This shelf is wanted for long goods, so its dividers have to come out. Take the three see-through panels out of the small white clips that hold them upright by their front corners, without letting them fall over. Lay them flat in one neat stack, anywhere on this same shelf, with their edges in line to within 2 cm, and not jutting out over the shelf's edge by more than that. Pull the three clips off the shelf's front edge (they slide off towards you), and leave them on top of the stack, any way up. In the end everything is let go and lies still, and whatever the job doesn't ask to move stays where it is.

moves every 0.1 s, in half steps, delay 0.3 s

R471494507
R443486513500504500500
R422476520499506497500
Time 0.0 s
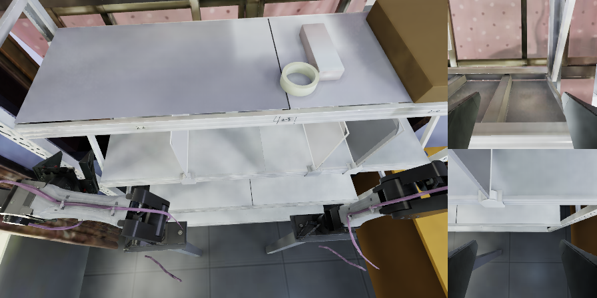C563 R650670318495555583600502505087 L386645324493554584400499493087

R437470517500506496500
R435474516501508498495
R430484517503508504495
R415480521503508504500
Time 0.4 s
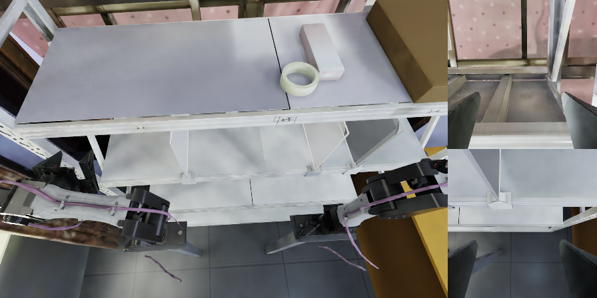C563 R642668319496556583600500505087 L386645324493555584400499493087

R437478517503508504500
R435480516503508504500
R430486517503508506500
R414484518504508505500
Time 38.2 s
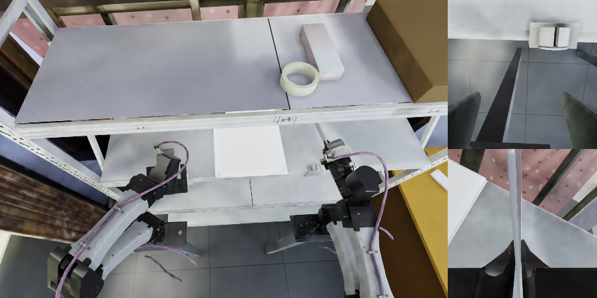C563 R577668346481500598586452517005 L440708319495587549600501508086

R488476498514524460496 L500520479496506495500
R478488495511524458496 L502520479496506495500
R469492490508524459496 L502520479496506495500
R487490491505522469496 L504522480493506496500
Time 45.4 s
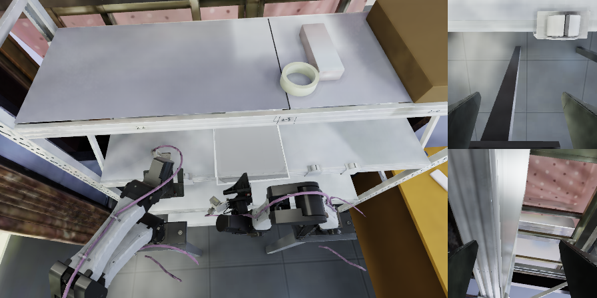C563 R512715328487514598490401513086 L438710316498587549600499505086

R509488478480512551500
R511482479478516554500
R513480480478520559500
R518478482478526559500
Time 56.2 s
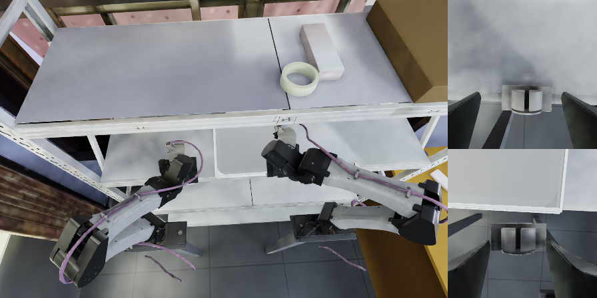C563 R537689333496577563600498509060 L448715336493570571600502508086

R457472556534512500490 L505524482496506495500
R464486556522508500490 L503524481496506495500
R459494560515506506490 L503522481495506497500
R455502560511502506490 L503522481493506496500
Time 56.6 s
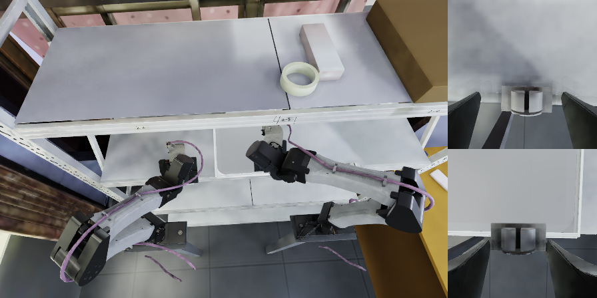C563 R527690340498568573600497506060 L448715336493570571600502508086

R470502550506502501490 L506516485496506495500
R481506540496500503490 L505510491497504496500
R488504536491502504490 L504504497
R490506533488502505490
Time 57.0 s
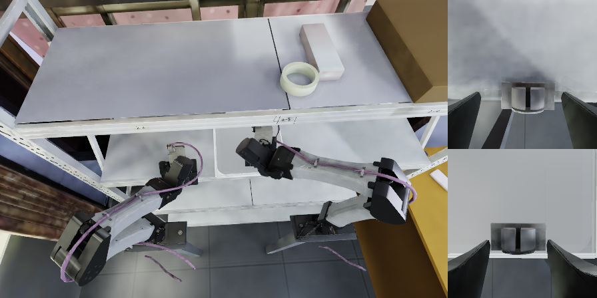C563 R521694347498566575600497505060 L448718335495572569600501506086

R487500525493500505490
R490500519494500503490
R491498518495500504490
R492498520496502503490
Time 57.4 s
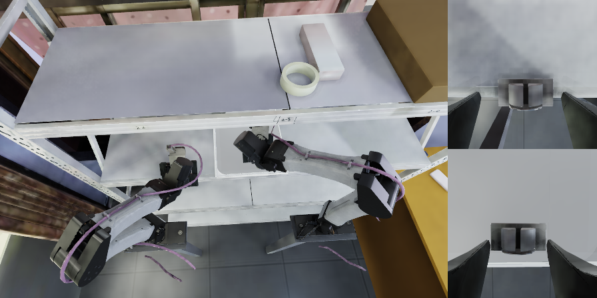C563 R521697350498571570600498505060 L448719334497572569600500505086

R492498519496502503490
R492492519
R496496516 L500502500
R497500514499502502490
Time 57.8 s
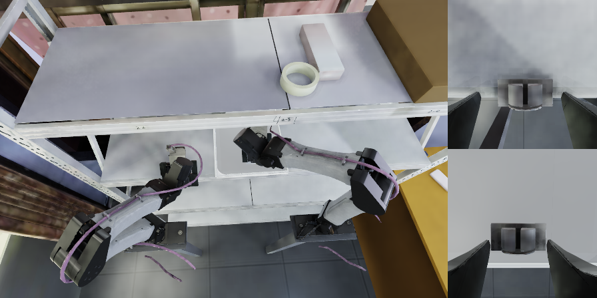C563 R520700351498576565600498506060 L448719334497572569600500505086

R497500514
R497500514
R498500512
R499500511
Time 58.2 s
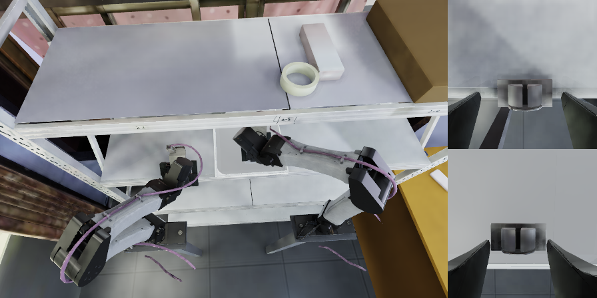C563 R519700352497576564600499505060 L448718334497572569600500505086

R499500511
R499500511
R500500509
R501500507
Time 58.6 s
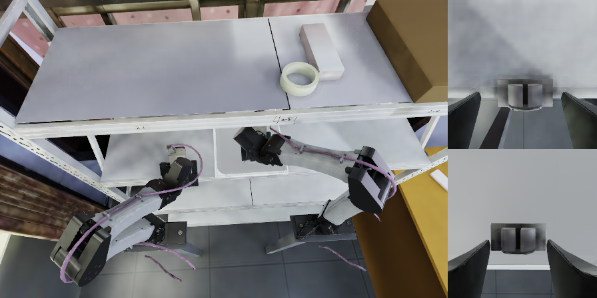C563 R519700352497577564600499506060 L448719334497572569600500505086

R502500505
hold
hold
hold
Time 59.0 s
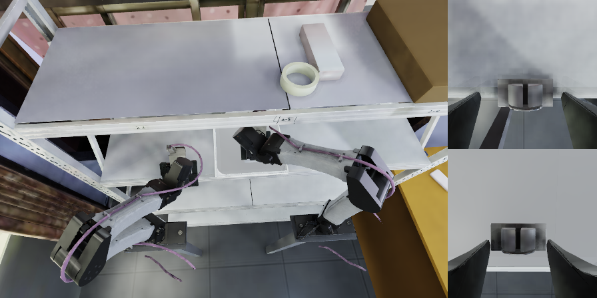C563 R519700353497576564600500505060 L448719334497572569600500505086

hold
R502500501501500498523 L497500501500500500460
R502500501500502500523 L497500501500500500460
R502500501500502500520 L500500500500500500460
R500494500 L500500500500500500460
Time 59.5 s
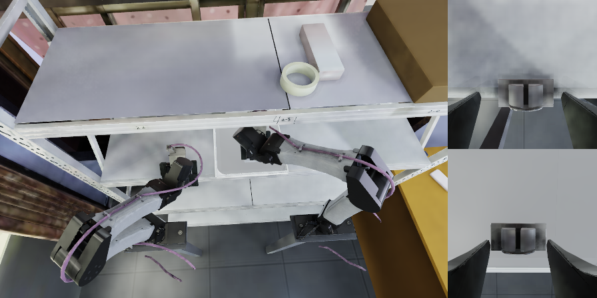C563 R519700353497576564600500505061 L448719334496572569600500505069

R498490499 L500500500500500500460
R498490499 L500500500500500500460
R498490499
R499480488506500501505 L501500494496500500490
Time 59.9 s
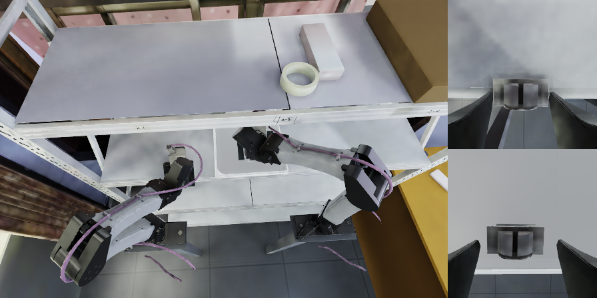C563 R519702354498577564600499505082 L448719334496572569600500505060

R500470478511500501505 L500500487491500500490
R502456454514500503500 L501500476491500500490
R504452432515502506500 L505498469492502498490
R508470446512504504500 L506498476494502499490
R512486443508506502500 L507498474495502497490
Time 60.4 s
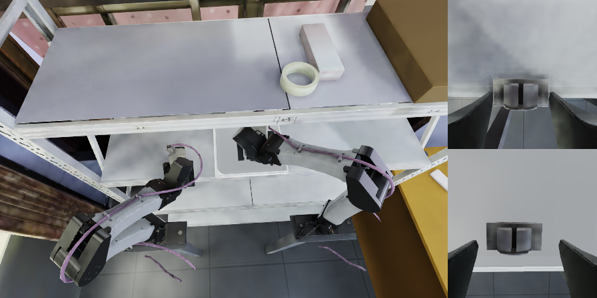C563 R519698351498575566600498506086 L448719333496573568600500507060

R517498430503506499500 L506500467494502499490
R515500433 L507498470494502499490
R539502460497506505500 L507498470
R570510478490508506500 L506494467
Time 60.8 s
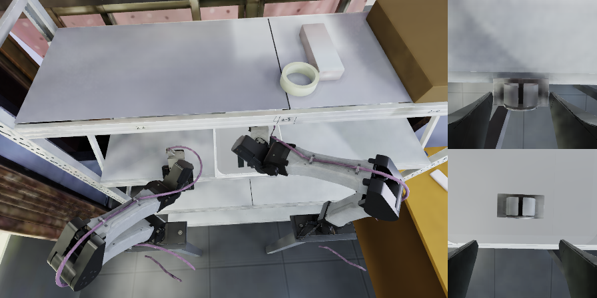C563 R519693340497572569600497507086 L447719328495576565600501505060

R571516481489504503500 L505494473505496496490
R574520489485502503500 L516470483502494496490
R577530491482498500500 L527450487497496496490
R585534493479494500500 L544424498499496493490
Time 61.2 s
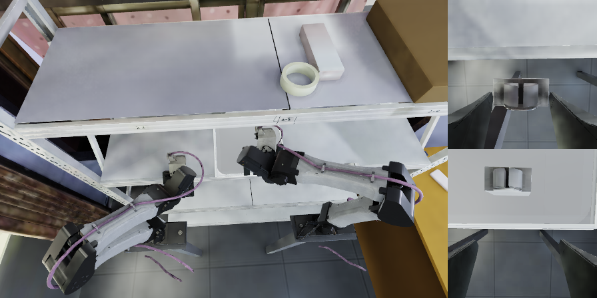C563 R527691336496573568600501504086 L448719322497577563600501503060

R582532494479490500500 L565402514505494487490
R579532496479488500500 L565404514502494488490
R577534495480486499500 L564406511502494488490
R552530491485484499500 L551426511504494488490
